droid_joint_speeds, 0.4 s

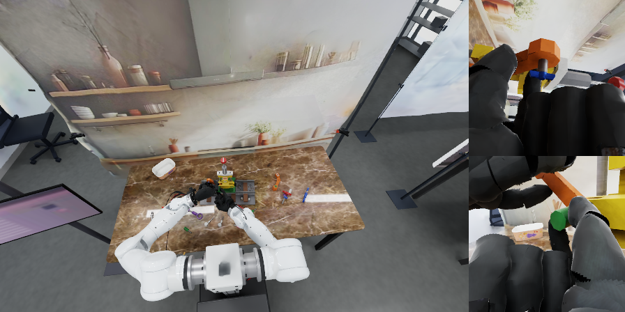R joints -89 -73 53 -101 111 0 -22, 466 24 197, 96 2 29, -13 -85 51, 14, tips 15 -130 204, 19 -153 186, -24 -127 100, -12 -128 91, 9 -120 81. L joints 58 -44 -30 -87 110 25 45, 495 57 240, 82 -45 -35, -9 -71 69, 23, tips -22 128 202, -12 152 192, -28 125 101, -16 123 93, 2 118 87. Camera -116 -40 1262, 62 -4 -79, -9 -100 -2

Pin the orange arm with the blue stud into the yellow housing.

[0.04, -0.02, 0.01, 0.04, 0.01, 0.02, -0.01, 1.00, 0.000, 0.000, 0.000, 0.000, 0.000, 0.000, 0.000, 0.000, 0.000, 0.000, 0.000, 0.000, 0.000, 0.000, 0.000, 0.00, 0.00, 0.00, 0.00, 0.00, 0.00, 0.00, 0.75, 0.000, 0.000, 0.000, 0.000, 0.000, 0.000, 0.000, 0.000, 0.000, 0.000, 0.000, 0.000, 0.000, 0.000, 0.000]
